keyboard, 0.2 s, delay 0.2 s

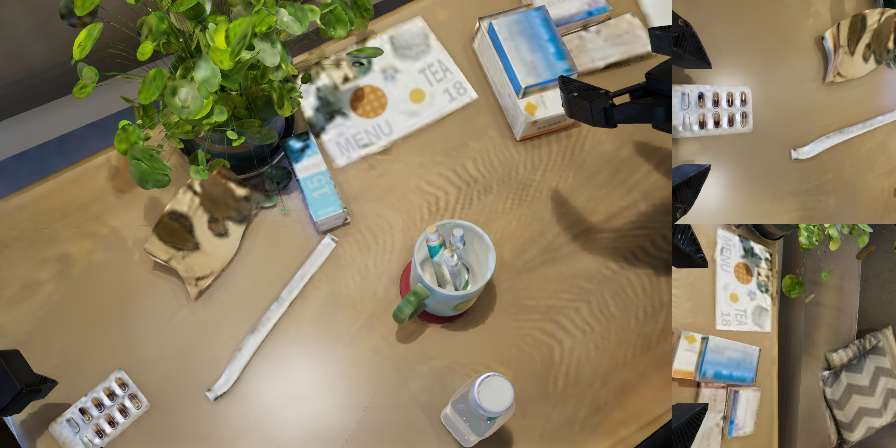R 267 660 454, -39 64 66, 86 0 51, 108. L -270 819 116, 37 87 32, 64 1 -77, 85. Camera 882, 0 92 38, 100 0 0

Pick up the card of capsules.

R> x1 L> a2 f6
